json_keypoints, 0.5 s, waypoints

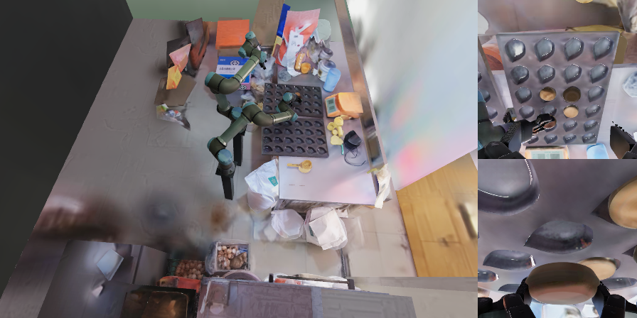R 518 640 96, 40 65 -64, -86 52 0, 63. L 153 648 412, 50 5 -86, -9 100 0, 88. Camera 302 -1030 1828, -10 45 -89, 97 23 0
{"right": {"points": [470.0, 562.0, 173.1, 553.2, 619.0, 95.9, 481.9, 662.0, 95.7]}, "left": {"points": [92.9, 642.4, 515.7, 147.8, 702.1, 412.1, 157.8, 594.9, 411.6]}}

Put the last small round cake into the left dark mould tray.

{"right": {"points": [473.1, 565.2, 135.1, 541.7, 630.9, 57.8, 499.2, 656.5, 57.7]}, "left": {"points": [93.0, 642.4, 515.6, 148.0, 701.8, 412.1, 157.9, 595.1, 411.6]}}
